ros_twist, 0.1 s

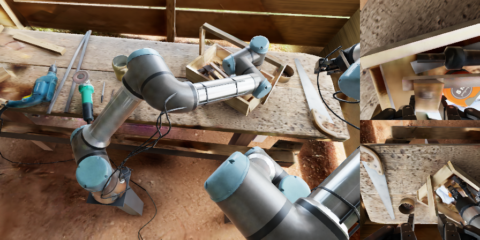R 380 -424 432, 50 0 -87, 0 100 0, 40. L 562 -264 102, 12 -13 -98, 78 63 1, 37. Camera -180 44 963, 50 3 -86, 9 -100 2

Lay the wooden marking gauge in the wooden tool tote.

right_twist: {linear: {x: 0.000, y: 0.000, z: 0.000}, angular: {x: 0.00, y: 0.00, z: 0.00}}
right_gripper: {position: 0.040}
left_twist: {linear: {x: 0.000, y: 0.000, z: 0.000}, angular: {x: 0.00, y: 0.00, z: 0.00}}
left_gripper: {position: 0.052}
